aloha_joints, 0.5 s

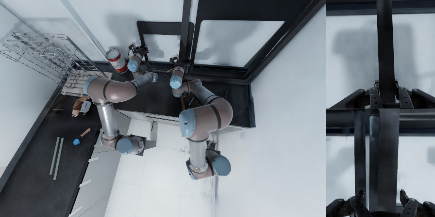R joints 112 -52 91 -205 -116 6, 750 12 290, 97 -7 -22, 7 100 -2, 76. L joints 83 -49 90 -207 -83 -1, 869 383 265, 97 1 -23, -1 100 0, 33. Camera 81 -5 954, 30 14 -94, 18 -98 -9
[1.450, -0.855, 1.568, -3.607, -1.445, -0.018, 0.38, 1.963, -0.910, 1.597, -3.571, -2.024, 0.109, 0.87]

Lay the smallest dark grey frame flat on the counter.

[1.513, -0.846, 1.548, -3.602, -1.504, -0.002, 0.00, 2.009, -0.874, 1.532, -3.534, -2.044, 0.126, 0.87]
